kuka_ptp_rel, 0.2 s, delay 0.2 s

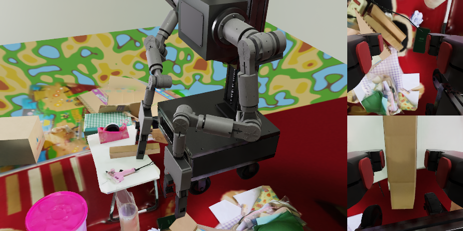R joints 135 -109 -17 48 43 -66 -81, 438 -74 235, 20 -6 -98, -23 -97 1, 106. L joints -85 -80 121 -106 -4 93 -34, 410 396 270, 6 0 -100, -1 -100 0, 106. Torso joints 276. Base. Camera 774 1306 1435, -31 -77 -56, -93 37 0

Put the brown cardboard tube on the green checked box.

R: PTP_REL {A1 0.01, A2 -0.01, A3 0.00, A4 0.00, A5 0.01, A6 0.13, A7 -0.02}
R: GRIP(80.5)
